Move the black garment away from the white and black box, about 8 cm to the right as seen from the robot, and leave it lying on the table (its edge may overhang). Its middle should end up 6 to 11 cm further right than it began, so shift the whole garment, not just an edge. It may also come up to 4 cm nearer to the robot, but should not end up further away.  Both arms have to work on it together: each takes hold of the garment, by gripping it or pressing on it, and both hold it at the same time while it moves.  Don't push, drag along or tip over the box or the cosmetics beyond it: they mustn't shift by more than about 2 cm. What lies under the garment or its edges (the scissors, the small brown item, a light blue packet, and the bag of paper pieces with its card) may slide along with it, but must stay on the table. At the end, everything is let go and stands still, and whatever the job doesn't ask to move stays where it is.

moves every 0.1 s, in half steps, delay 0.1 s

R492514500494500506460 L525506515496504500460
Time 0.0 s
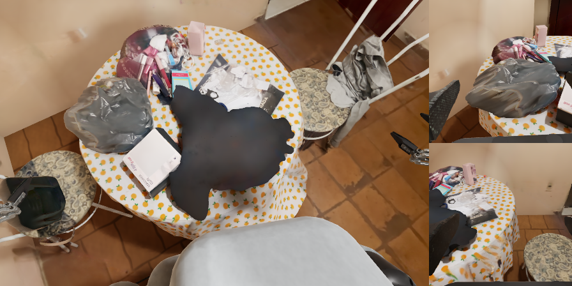C568 R611632320447528580583500555101e622648178 L391630292523523595597503476101e418640147

R482526499488500509460 L551512530494508502460
R468544498479500515460e503448478 L590520548490514504460e470448505
R462552498473502519475e505430474 L607526555486516503460e458430508
R458564496469502519487 L619534556484520503460
R456560496471500519495 L620534554484520503460
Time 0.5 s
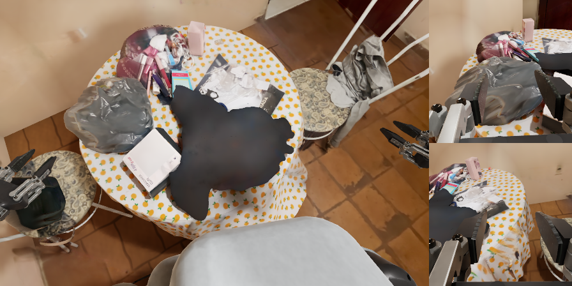C568 R605640320445534576583519552050e623640175 L407634302530531590595503468040e411632150

R454556498473498519500e514442497 L620536550484518503467e436442543
R454554498473500519500e518428497 L622538546486518503481e431432551
R454560494469500519500 L620544540484520505500
R452558494471500521500 L622542538484520503500
R452554496471500521500e525442517 L622542536486518503500
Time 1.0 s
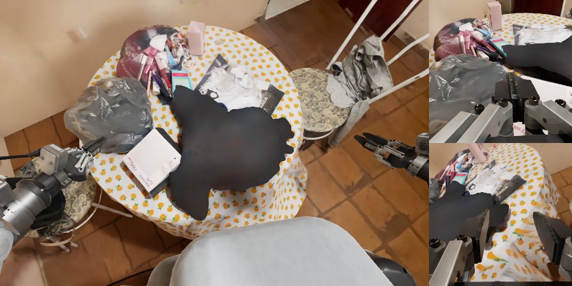C568 R594655319438541567577548542047e627628176 L439644316542545579588500453000e392621167

R450552496471500521500e529426523 L623546530486520503500e429466611
R452558492471500519500 L623550524486520503500e434472625
R452556492471500519500 L619550524486518503500
R450552494471500519500e532442544 L621552520484520503500
R448550493473498519500e536436552 L619554518484520503500
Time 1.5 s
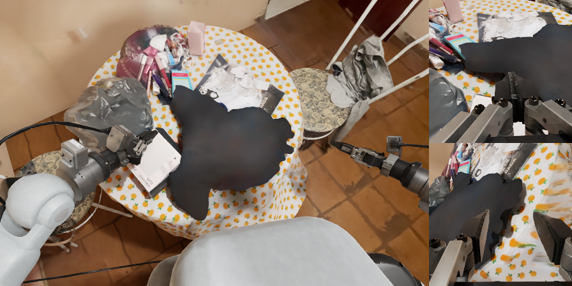C568 R583666319432544558568568528047e632619181 L466654323550554568581496442000e377617195

R450556490471498519500 L615554516486518503500
R452552494471500521500 L614558512486516503500
R458546494473502517500 L604556507486516501500
R462542494477502515500 L592550504486514501500e518484629
R470530495483500511500 L566538505490510502500e519474597
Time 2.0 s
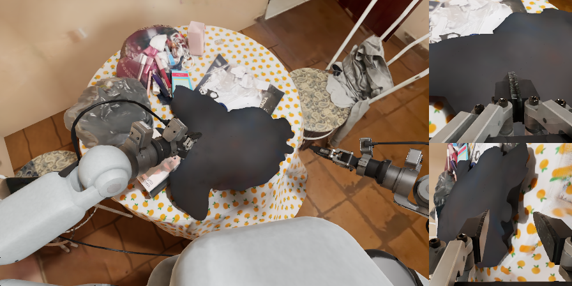C568 R571678317424544548555583509047e640611193 L494668326558562552572490431000e373618233

R478524495488500509500 L546528506494508504500
R492514498494500504500 L520514505
R498508498 L506504502
hold
hold
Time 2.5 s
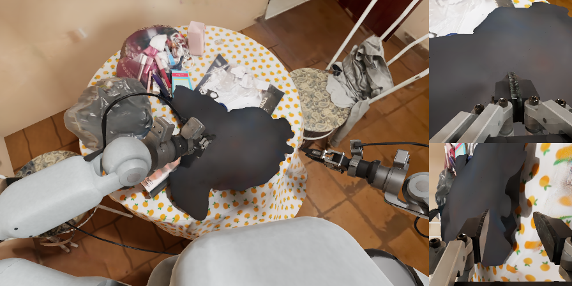C568 R567681317422544545551586503047e643611199 L502672326559565547569489429000e376615247

hold
R492510506 L506514502
R481518511 L514528505
R473522513 L518538503
R471522513498500502500 L518540503e511492531
R474518509e509524522 L514534503e511486527
R480514507e507524514 L508528502500498500500
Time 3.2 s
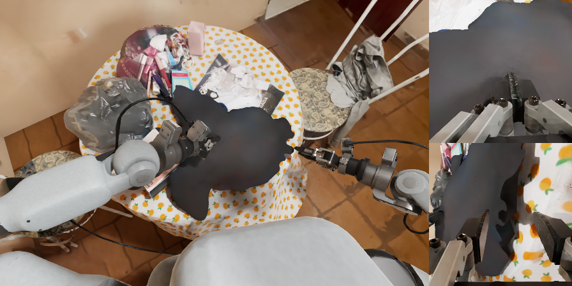C568 R563686320423544545551586503047e645612204 L506679328560565547569488429000e378616251

R488504505500498502460 L504518500
R494500502500498500460 L500514496
R500500500500500500465 L498510494
R502500500500500500484 L498510494
R500502500500500500492 L498510494
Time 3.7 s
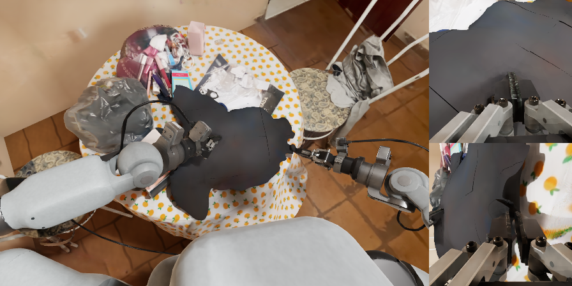C568 R561687321422544544550586503009e646615205 L507680329560564549570488430000e379615253

R500502500500500500492 L498510494
R502502500500500500492 L498510494
R502502500 L498510494
R500500500 L498510494
R500500500 L498508494
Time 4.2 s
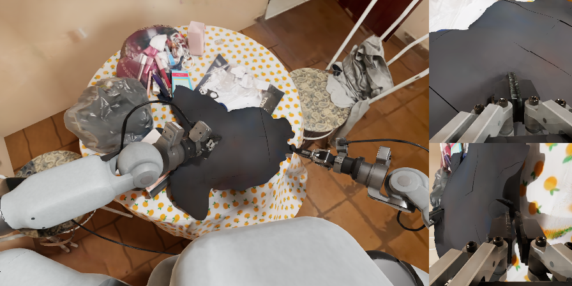C568 R561687321422544544550586503009e645615205 L507680329560564549570489429000e379615254

L500508494
L500508494
L498508494
L498508494
L498508494
L498508494
L500508494
L500508494
L498508494
L498508494
R512498501 L512508497
R526496501 L524508497
R542494506 L542506498
R552492509 L550504500e531486560
R560494511 L554502503e535482564
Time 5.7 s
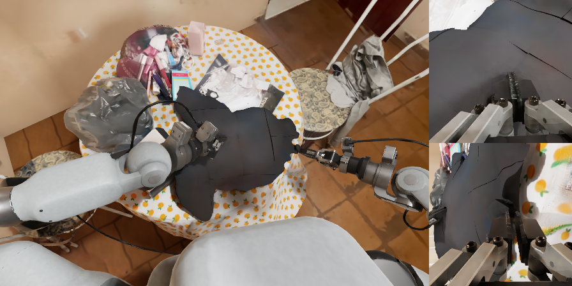C568 R566686320421544543550586503009e645615204 L512681329559564548570488430000e382615260

R559494513 L550502504
R559498513 L550500506
R561500513 L550498506
R552502511 L542498506
R542502508 L532498506
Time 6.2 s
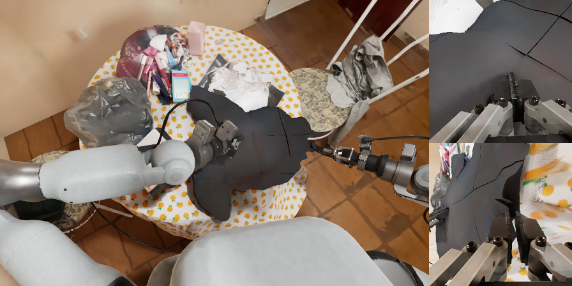C568 R578686322421544543550587503009e645614203 L525682329559565548570488429000e391613274

R524502505 L516500505
R514502505 L506498504
R506500504 L500498504
R506500502 L500498504
R506498502 L500498504
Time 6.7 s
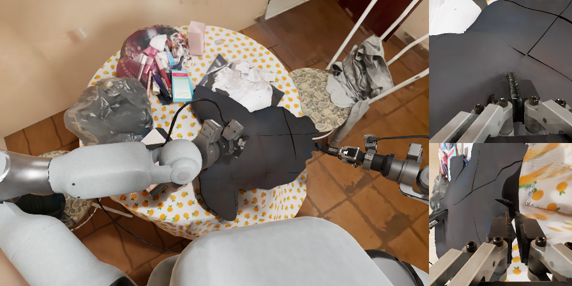C568 R582686322421544544550587503009e645613204 L528682330560565548569488429000e393614277

R506498502 L500498504
R506500502 L498498504
R504500502
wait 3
R502500500500502500538 L498490500
R502498500500502500538 L500480500
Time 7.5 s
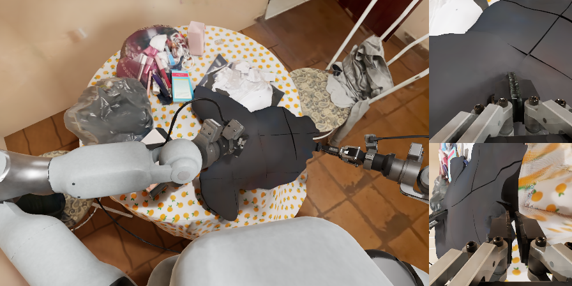C568 R583686323422544544550586503013e645613204 L528681330559565548570488430000e393613277

R500492494502498500530 L496462498
R502488492504498498511 L494448494
R519480487506500494516 L485436489502502500530
R525472479510500494515 L477434483502502500530
R527468477512500493510 L469440480504502498540
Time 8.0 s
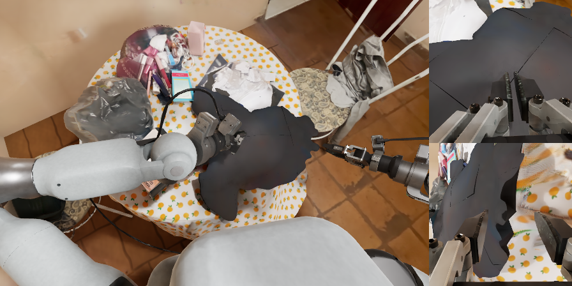C568 R587684321424545547553585506053e643611200 L524672329558566547571488430014e390608273

R527468477512500493500 L465450476502504498538e467460440
R519470483510500494500 L471464479502502500527e474460449
R515478487506500496500 L475474485504502500513
R502488492 L489488485
R496496496 L498494492
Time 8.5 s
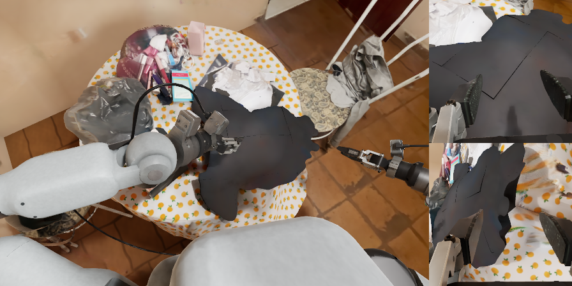C568 R594678317427545551558581512059e639609192 L516663326559565548570488430059e384602261

R494498498 L506498492
R494498498 L504498494
R494498498 L504498494
R494498500 L504498494
R494498500 L504498496
R496498500
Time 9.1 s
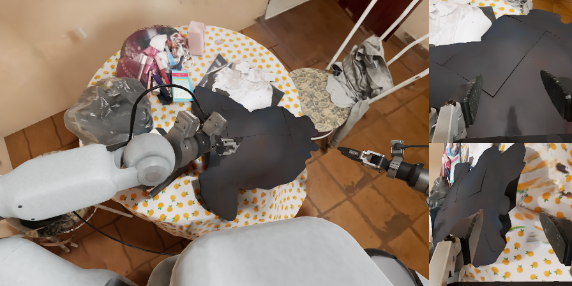C568 R593678317426545551558581513059e639609191 L516663325559565548570488429059e383602261

hold
hold
hold
hold
hold
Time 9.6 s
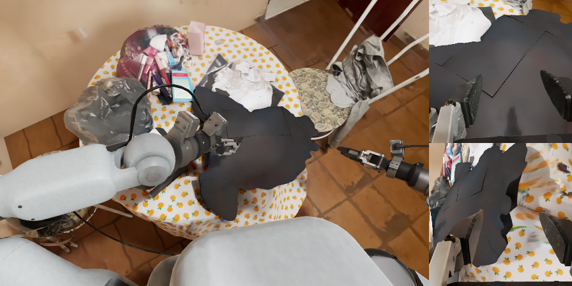C568 R593677317426545551558581513059e639609191 L516663325559565548570488429059e383602261

hold
hold
hold
hold
hold
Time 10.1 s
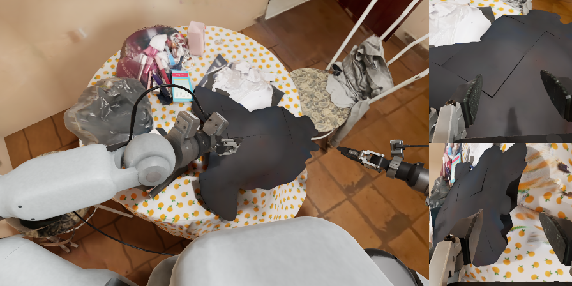C568 R593677317426545551558581513059e639609191 L516663325560565548570488429059e383602261

hold
hold
hold
hold
hold
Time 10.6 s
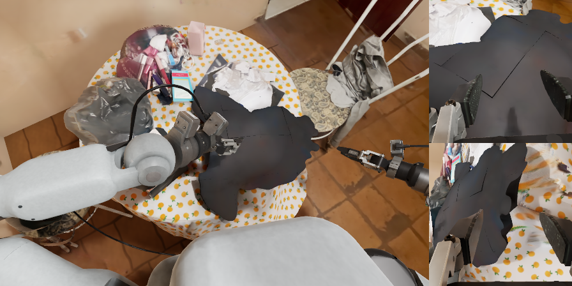C568 R593677317426545551558581513059e639609191 L516663325560565548570488429059e383602261

done
